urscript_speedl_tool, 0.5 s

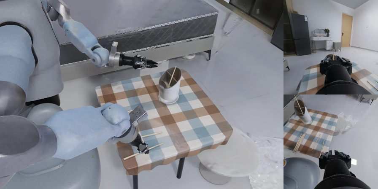R 18 808 560, 34 91 25, 59 0 -81, 15. L 73 745 1054, 99 13 -7, -7 0 -100, 23. Camera 977, 0 67 74, 100 0 0

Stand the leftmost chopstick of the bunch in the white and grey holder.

halt
